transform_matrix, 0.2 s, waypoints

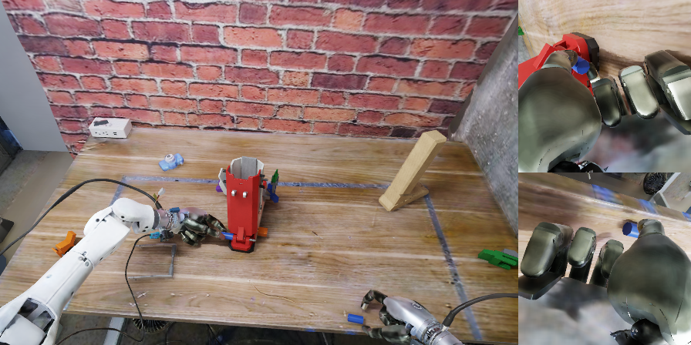R 347 -268 26, 8 64 -77, -99 13 0, 38, tips -2 -137 247, -1 -185 249, 12 -136 156, 36 -137 150, 50 -146 133. L 548 110 41, -40 -86 -32, 65 -2 -76, 15, tips -38 158 225, -38 185 224, -16 150 130, 6 152 125, 21 163 111. Camera 35 -25 880, 68 4 -74, 7 -100 0
right matrix: -0.097 -0.992 0.080 0.347 -0.761 0.126 0.636 -0.268 -0.641 0.000 -0.767 0.026; gripper: 0.038; thumb: -0.002 -0.137 0.247; index: -0.001 -0.185 0.249; middle: 0.012 -0.136 0.156; ring: 0.036 -0.137 0.150; little: 0.050 -0.146 0.133
left matrix: -0.646 0.647 -0.404 0.548 0.512 -0.024 -0.859 0.110 -0.566 -0.762 -0.316 0.041; gripper: 0.015; thumb: -0.038 0.158 0.225; index: -0.038 0.185 0.224; middle: -0.016 0.150 0.130; ring: 0.006 0.152 0.125; little: 0.021 0.163 0.111

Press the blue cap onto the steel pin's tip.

right matrix: -0.095 -0.992 0.080 0.348 -0.764 0.124 0.633 -0.263 -0.638 -0.001 -0.770 0.018; gripper: 0.037
left matrix: -0.646 0.647 -0.405 0.548 0.512 -0.026 -0.859 0.111 -0.566 -0.762 -0.314 0.041; gripper: 0.000; thumb: -0.038 0.158 0.226
